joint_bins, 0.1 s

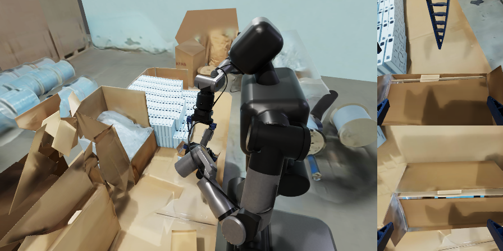R joints -45 -81 51 -135 104 -65 -98, 265 -156 184, 8 30 -95, -96 27 0, 101. L joints -10 30 -27 -127 -110 -69 -28, 229 -48 188, 0 -85 -53, -97 13 -22, 100. Camera 122 712 909, 18 -78 -60, -97 -22 0

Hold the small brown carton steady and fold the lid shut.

done
